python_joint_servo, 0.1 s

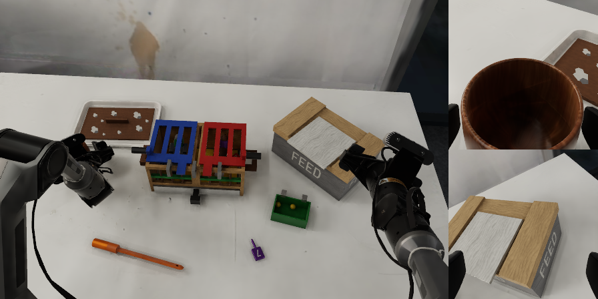R joints -12 68 -31 27 -4 -4, 345 -334 205, 87 -12 -48, -30 -90 -31, 99. L joints -15 123 -47 -57 -53 14, 439 364 43, 71 56 -42, 62 -78 1, 99. Camera -152 -69 821, 63 5 -77, 8 -100 0
right.servo_j([-0.203, 1.195, -0.535, 0.466, -0.074, -0.069])
right.gripper.move(0.099)
left.servo_j([-0.263, 2.146, -0.817, -1.003, -0.932, 0.236])
left.gripper.move(0.099)

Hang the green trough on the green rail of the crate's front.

right.servo_j([-0.058, 1.178, -0.418, 0.647, -0.234, -0.099])
left.servo_j([-0.304, 2.128, -0.784, -1.052, -0.950, 0.244])
left.gripper.move(0.100)
